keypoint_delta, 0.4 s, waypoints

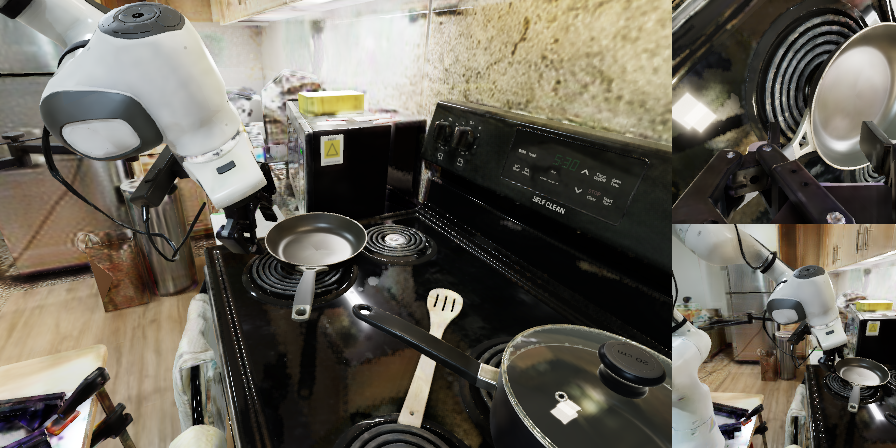R -117 281 534, 16 87 46, 24 -49 84, 61. Camera 477, 0 44 90, 100 0 0

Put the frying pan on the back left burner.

R493537530512494512532492491
